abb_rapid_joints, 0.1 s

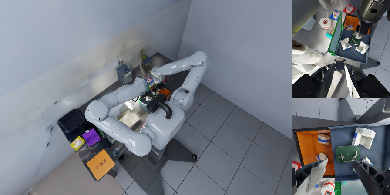R joints -105 31 88 -128 -25 -47 38, 285 -298 182, -1 0 -100, -9 100 1, 61. L joints -33 -74 13 -115 -154 44 41, 290 -123 293, 19 -33 -93, -90 -43 -3, 20. Camera -181 348 1260, 38 -41 -83, -72 -69 1
T_ROB_R: MoveAbsJ [-105.2,31.1,88.3,-128.3,-25.2,-47.0,37.9], vmax, fine, tool0;
T_ROB_R: g_MoveTo 60.5;
T_ROB_L: MoveAbsJ [-33.4,-74.4,13.1,-115.4,-154.2,43.7,40.9], vmax, fine, tool0;
T_ROB_L: g_MoveTo 20.4;

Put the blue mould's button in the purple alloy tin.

T_ROB_R: MoveAbsJ [-104.8,30.2,88.6,-133.2,-28.5,-46.3,38.2], vmax, fine, tool0;
T_ROB_R: g_MoveTo 61.4;
T_ROB_L: MoveAbsJ [-40.6,-62.7,14.4,-122.6,-161.8,44.5,44.6], vmax, fine, tool0;
T_ROB_L: g_MoveTo 10.0;
